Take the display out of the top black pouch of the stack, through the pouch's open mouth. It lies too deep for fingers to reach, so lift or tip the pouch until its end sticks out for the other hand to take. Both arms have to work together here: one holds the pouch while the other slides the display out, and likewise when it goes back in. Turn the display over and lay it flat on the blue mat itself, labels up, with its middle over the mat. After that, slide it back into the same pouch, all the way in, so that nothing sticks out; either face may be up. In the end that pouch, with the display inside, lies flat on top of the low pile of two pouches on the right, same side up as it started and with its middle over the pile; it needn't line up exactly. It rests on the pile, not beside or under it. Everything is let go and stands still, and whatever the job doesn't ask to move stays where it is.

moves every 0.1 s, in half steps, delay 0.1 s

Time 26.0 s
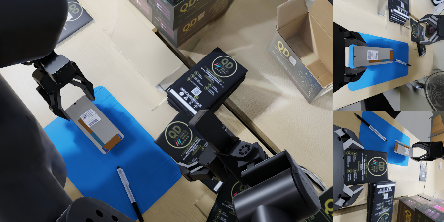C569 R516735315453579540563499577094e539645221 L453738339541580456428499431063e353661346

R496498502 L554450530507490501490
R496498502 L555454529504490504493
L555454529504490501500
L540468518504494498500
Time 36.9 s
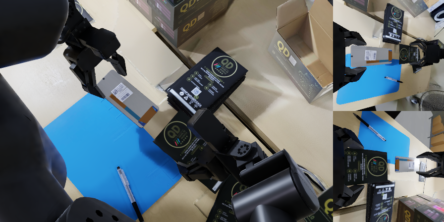C569 R515735315453579540563499578094e539645221 L472726348541584464436499423063e368671350

L518496495
L515498492
L514500494500498500490
L513500495
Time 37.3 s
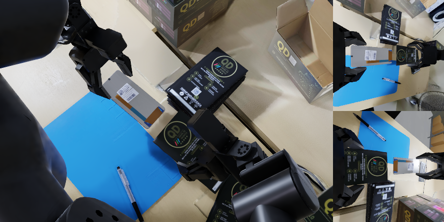C569 R515735315453579540563499578094e539645221 L475725347542584465436499423063e371672350

L511500494
L511500494
L508500497
L506500500
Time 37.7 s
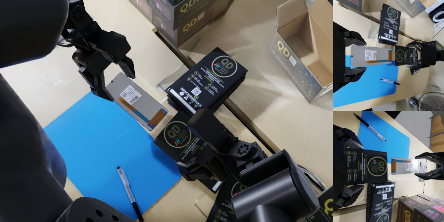C569 R515735315453579540563499578094e539645221 L477725345542584465437499422063e372673350

hold
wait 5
L504498496503500500490
L507496493
L509496490
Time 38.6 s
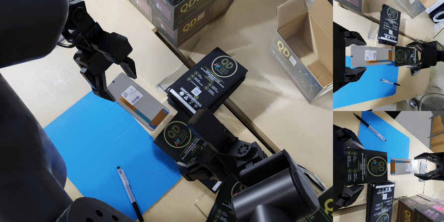C569 R515735315453579540563499578094e539645221 L478725345542584466437500422063e373674349

L511498491503500500490
L510498493
L509498490
L510500493
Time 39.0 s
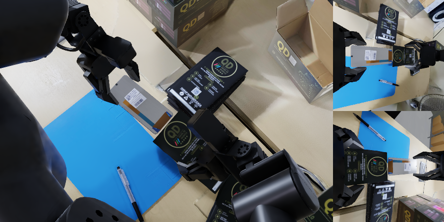C569 R515735315453579540563499578094e539645221 L480725343542585467437501422063e375675349

L508502491
L508502494
L510502493
L507500495
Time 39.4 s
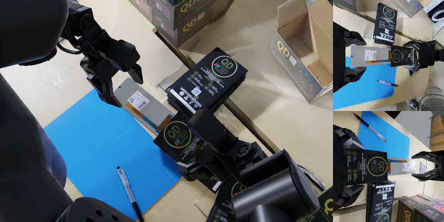C569 R515735315453579540563499578094e539645221 L481725342542584467437501422063e377675349

hold
hold
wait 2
R497500503 L503502497
R493500507 L507502493
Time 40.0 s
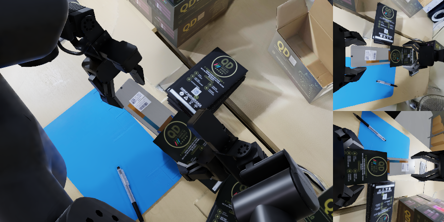C569 R515735315453579539563499578094e539645221 L482725342542584467437501422063e378676348

R485498513 L516504485
R479496516 L526504480
R474494520 L530504476
R473494521 L533504476
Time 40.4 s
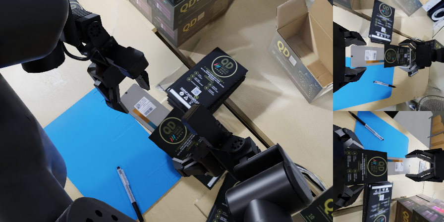C569 R512735318453579539563499577094e539646223 L486726338542585467437501422063e381677347

R473494521 L531504475
R475494521 L530504476
R482496516 L523502483
R488496510 L515502489
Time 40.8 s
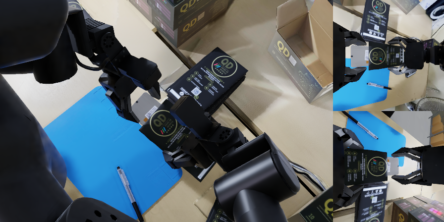C569 R507734322453579539563499578094e538648225 L491727334542585467437501422063e387679345

R494498503 L508500497500500500517
L503500500500500500517
L500500500500500500514
hold
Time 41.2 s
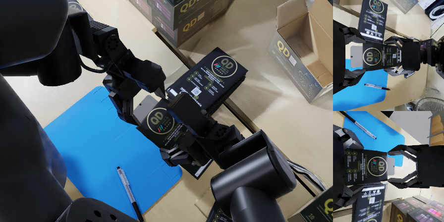C569 R506734322453579539563499578094e538648226 L493727333542584467437501422077e389680345

hold
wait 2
L492496506
L486490512
R501496499503502503490 L469476525
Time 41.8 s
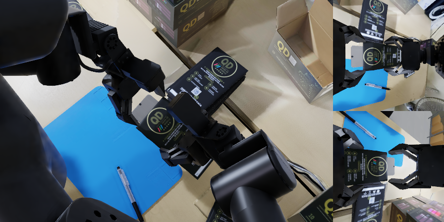C569 R506734323453579540563499578094e538648226 L492727333542584467437501423079e388680346

R504492496504506504490 L453466536
R505496494503506503490 L467478527
R507488493506512505490 L467478527
R507480490512518508490 L457468532
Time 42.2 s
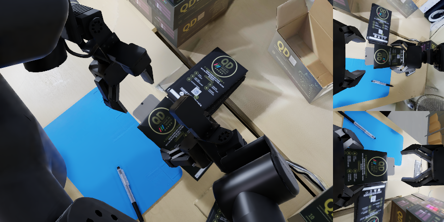C569 R507732322452576544566498575094e538647223 L486721339542584466437501423079e382677349

R509484484510516507490 L459472536
R509480481512520508490 L469480525
R513470482516526512490 L473480521
R515470475518528513490 L482488514
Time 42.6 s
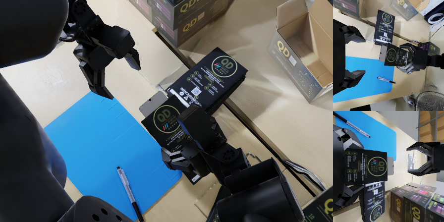C569 R509726320456567560579496562094e536643214 L478715345542584466437501422079e375674352

R514472472518530513490 L493498505
R513472471518530513490
R512472473516528512490
R513476474513528512490
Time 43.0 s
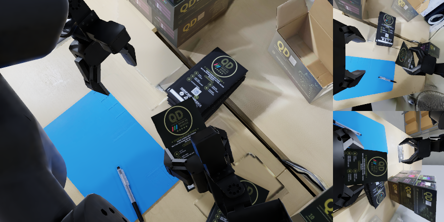C569 R512720316464555576589496545094e533639205 L478715345542584467437501422079e374673353

R514478472513528512490
R520490467503528508490
R525504461492528506490
R528512458483528504490
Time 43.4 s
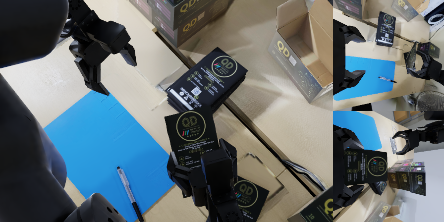C569 R517716311479548585597500524094e531634199 L478715345542584467437501422079e374673353

R531518455478528504490
R528518458478526504490
R525516464480522501490
R519510474486516501490
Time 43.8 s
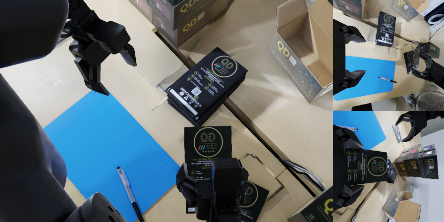C569 R523720303495560579600505503094e531628196 L477715345542584467437501422079e374673353

R516508479489512500490
R516506482492512500490
R515504487492510500490
R511506488492508500490
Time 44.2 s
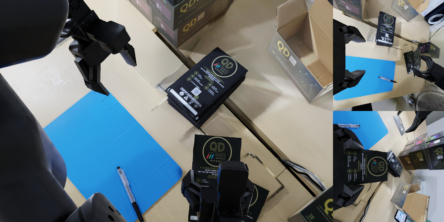C569 R527722298502567574600505493094e531625195 L477715345542584467437501422079e374673353

R511502491496508499490
R508500494
R507502493497504500490
R508504491494506500490
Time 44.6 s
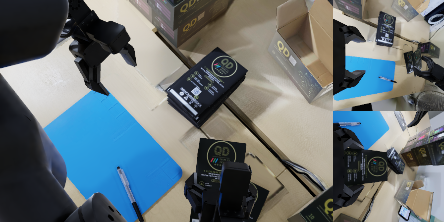C569 R528723296505569572599505488094e531624195 L477715345542584467437501422079e374673353

R509504490494506500490
R508500497
R506498500
R504498501
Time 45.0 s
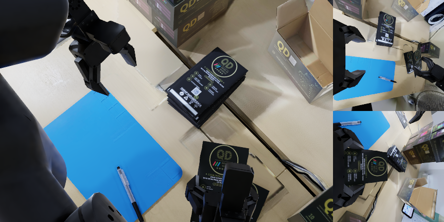C569 R529724295507572569599505485094e531624194 L477715345542584467437501422079e374673353

R504498501
R504498501
R504498501
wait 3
R505508494494504500490
R511516485492510500490
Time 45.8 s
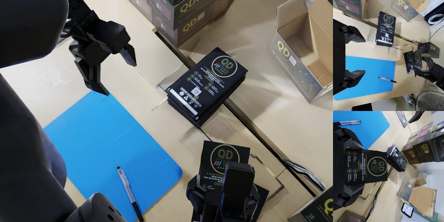C569 R530724295508572569599505484094e531624194 L477715345542584467437501422079e374673353

R519530477487518502490
R525544466482524502490
R528552461479526502490
R528554461479524502490
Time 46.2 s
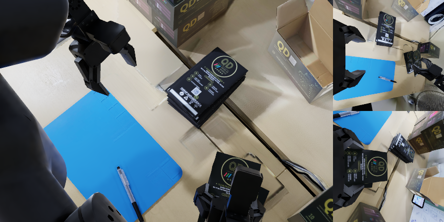C569 R535731289517580558595503469094e531626195 L477715345542584467437501422079e374673353

R517532478487514502490
R511534488492510500490
R514548488492510500490
R504550490496506502490
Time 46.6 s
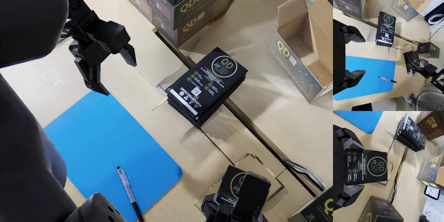C569 R540739284522585548591500458094e531630197 L477715345542584467437501422079e374673353

R497544494
R491532498
R493520499
R494510497499500501514
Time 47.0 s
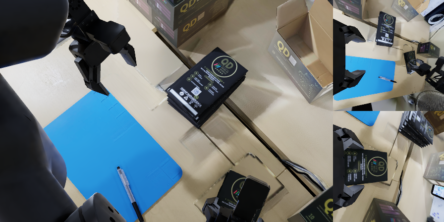C569 R540746283523585547590500457094e531635199 L477715345542584467437501422079e374673353

R494504497499500501514
R496502499500500500512
R496502499
R496502499
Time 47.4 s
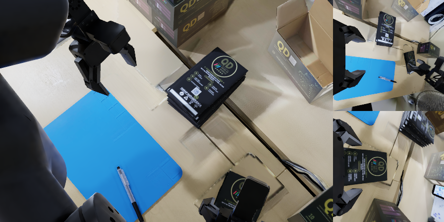C569 R540747283523586547590500456107e531635199 L477715345542584467437501422079e374673353

R494504497
R494504497
R494496497
R494490497
R494470495
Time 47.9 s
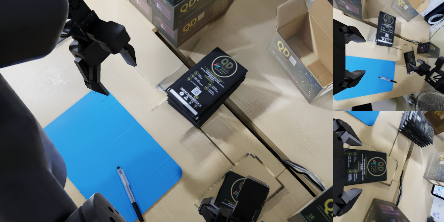C569 R540746283523585547590500456107e531634199 L477715345542584467437501422079e374673353

R494452492
R494440486
R491436481
R491450481
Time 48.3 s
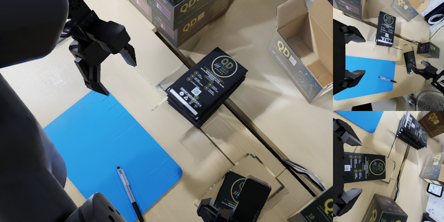C569 R538734280523586546590500457107e531626195 L477715345542584467437501422079e374673353

R494464486
R495482493
R497496497
hold
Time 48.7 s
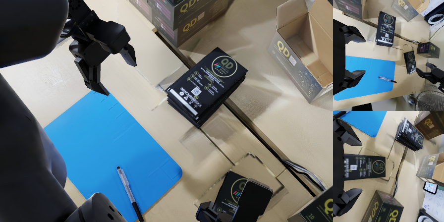C569 R538730278523586546590500457107e531620193 L477715345542584467437501422079e374673353

hold
hold
hold
hold
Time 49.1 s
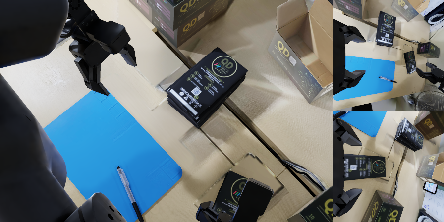C569 R538730278523586547590500457107e531620193 L477715345542584467437501422079e374673353

hold
hold
hold
hold
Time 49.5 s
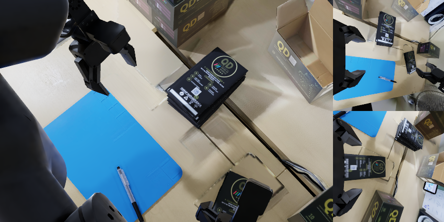C569 R538730278523586547590500456107e531620193 L477715345542584467437501422079e374673353

hold
hold
hold
hold
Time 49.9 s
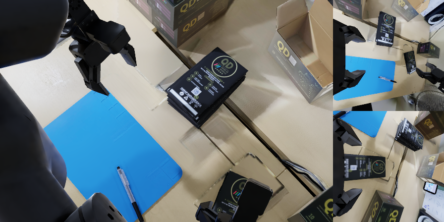C569 R538730278523586547590500457107e531620193 L477715345542584467437501422079e374673353

done
